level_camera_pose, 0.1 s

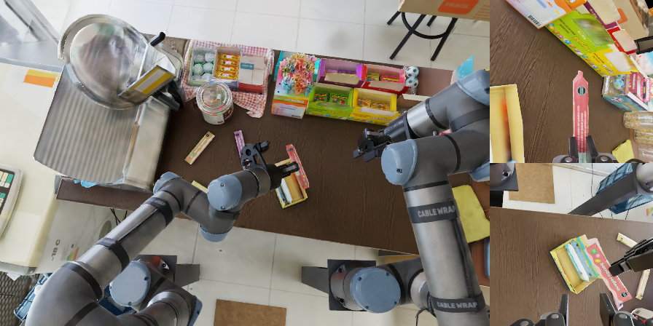R 289 834 262, -45 88 -13, -89 -43 16, 32. L 131 974 268, 63 67 38, 68 -72 13, 12. Camera 1203, -1 96 28, 100 1 0
R572708315455588487411457516032 L533744317563567538568428513012

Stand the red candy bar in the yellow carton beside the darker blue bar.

R572708315454588486421453462032 L533744317564567538568428513000
